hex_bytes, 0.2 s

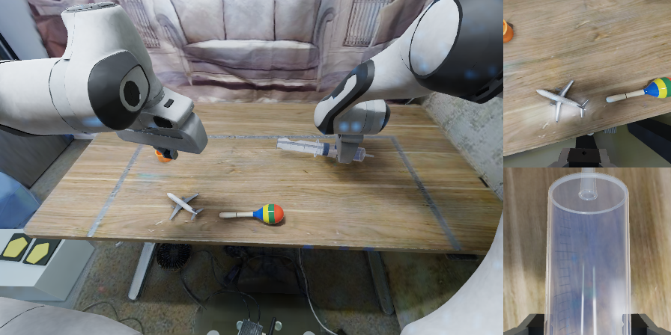R 298 574 612, 0 100 0, -16 0 -99, 47. L -188 360 383, 8 99 7, 95 -6 -31, 0. Camera 637, -1 73 68, 100 1 0

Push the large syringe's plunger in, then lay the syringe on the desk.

7F08067778038017EDF298E580F87F7A186B90CFFF
